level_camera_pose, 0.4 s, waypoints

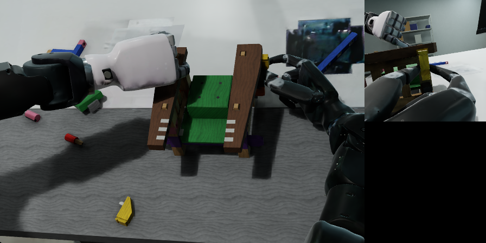R 16 625 597, -92 -26 30, 27 14 95, 11, tips 3 93 171, 5 130 183, -7 91 119, -28 92 121, -46 95 119. L -139 597 602, 13 71 70, 98 -1 -18, 41, tips 14 98 165, 16 162 170, 22 103 108, 41 105 108, 58 110 105. Camera 720, -15 77 62, 98 19 0
R504656399408474530527514595011t500500500i500500500m500500500r500500500l500500500 L465649401513571570598499482041t500500500i500500500m500500500r500500500l500500500

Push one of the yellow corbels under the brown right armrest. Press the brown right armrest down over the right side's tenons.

R501657399407475529526515595000 L465650400513571569598500482000
